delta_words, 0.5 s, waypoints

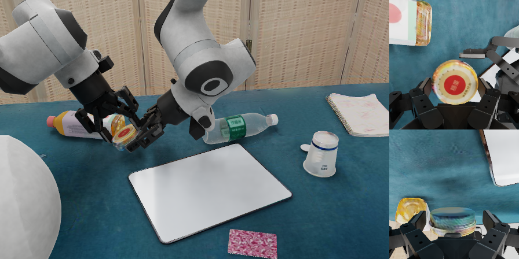R -144 464 713, -77 64 2, -4 -2 -100, 85. L -168 451 717, 48 88 -2, 88 -48 -4, 70. Camera 522, 0 53 85, 100 0 0

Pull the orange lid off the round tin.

R left 5 down 8 away 3 tipaway 1 L right 1 up 4 near 1 tipright 1 close 40
